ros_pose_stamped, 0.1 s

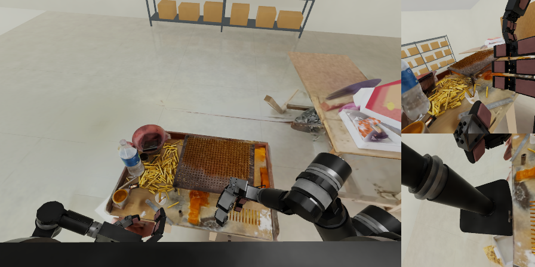R 283 -85 231, 9 90 -44, -8 -43 -90, 117, tips -37 84 168, 68 210 227, 69 236 200, 67 255 167. L 335 214 105, 20 -20 -96, -14 96 -23, 59, tips -22 -98 158, -25 -160 172, -30 -179 146, -29 -198 118. Base. Camera 110 2 893, 64 -1 -77, 0 -100 1
right_pose: {position: {x: 0.2826, y: -0.0845, z: 0.2311}, orientation: {x: -0.845, y: 0.058, z: -0.015, w: 0.531}}
right_gripper: {position: 0.1170}
right_thumb: {thumb_x: -0.0374, thumb_y: 0.0838, thumb_z: 0.1678}
right_index: {index_x: 0.0678, index_y: 0.2101, index_z: 0.2267}
right_middle: {middle_x: 0.0693, middle_y: 0.2363, middle_z: 0.2003}
right_ring: {ring_x: 0.0673, ring_y: 0.2546, ring_z: 0.1674}
left_pose: {position: {x: 0.3353, y: 0.2143, z: 0.1050}, orientation: {x: -0.084, y: 0.986, z: -0.109, w: 0.093}}
left_gripper: {position: 0.0588}
left_thumb: {thumb_x: -0.0220, thumb_y: -0.0981, thumb_z: 0.1585}
left_index: {index_x: -0.0246, index_y: -0.1596, index_z: 0.1720}
left_middle: {middle_x: -0.0300, middle_y: -0.1791, middle_z: 0.1457}
left_ring: {ring_x: -0.0286, ring_y: -0.1979, ring_z: 0.1179}
base: {forward: 0.0000, left: 0.0000, turn_left: 0.000}

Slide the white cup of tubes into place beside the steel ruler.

finished: true
